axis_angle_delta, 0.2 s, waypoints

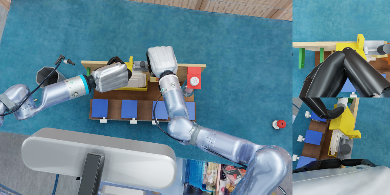R 481 -8 284, -5 51 -86, 94 31 13, 0, tips -11 97 102, -31 99 134, -35 76 91, -47 74 74, -60 69 60. L 448 94 312, 45 6 -89, 12 -99 0, 27, tips 8 96 116, 30 115 146, 31 83 91, 43 85 73, 56 79 58. Camera 228 -37 1107, 17 3 -98, 16 -99 0

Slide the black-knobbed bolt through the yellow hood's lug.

right position: 0.1 0.3 0.2; rotation: 0.16 0.97 0.18 0.6; thumb: 0.0 0.0 0.0; index: 0.0 0.0 0.0
left position: -2.5 -0.4 -2.8; rotation: -0.30 0.91 0.27 2.0; gripper: 1.6; thumb: 0.0 0.0 0.0
